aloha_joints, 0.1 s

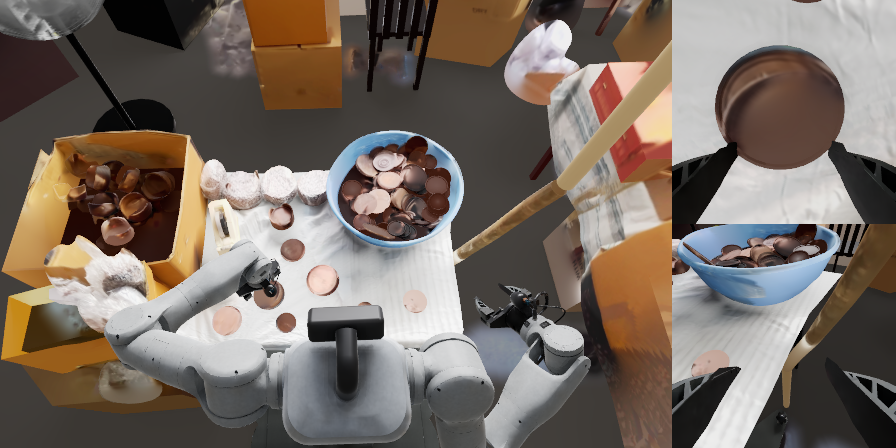R joints -125 -78 153 -120 -1 27 82, 249 -408 163, 74 31 -60, 38 -92 0, 82. L joints 45 -28 -15 -108 32 0 -72, 336 248 13, 6 5 -100, -66 75 0, 82. Camera -97 7 1264, 46 0 -89, -3 -100 -2
[0.792, -0.485, -0.265, -1.883, 0.557, 0.000, -1.257, 0.99, -2.182, -1.365, 2.667, -2.094, -0.013, 0.473, 1.423, 1.00]

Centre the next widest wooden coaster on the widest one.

[0.796, -0.481, -0.261, -1.901, 0.561, 0.013, -1.258, 0.73, -2.182, -1.365, 2.667, -2.094, -0.013, 0.473, 1.423, 1.00]
